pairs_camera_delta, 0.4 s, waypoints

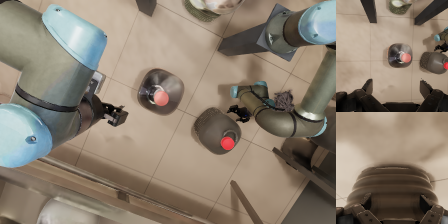R 455 30 1471, -44 23 87, 73 66 19, 87. L -164 -27 544, 6 -17 98, 90 43 2, 87. Camera 1531, 5 22 -97

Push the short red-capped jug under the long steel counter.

R: position x=-10 y=+0 z=+16 rotation rx=+0.2 ry=+0.1 rz=+1.3 grip=+1 | L: position x=+0 y=+0 z=+0 rotation rx=+0.1 ry=+0.0 rz=+0.0 grip=+1
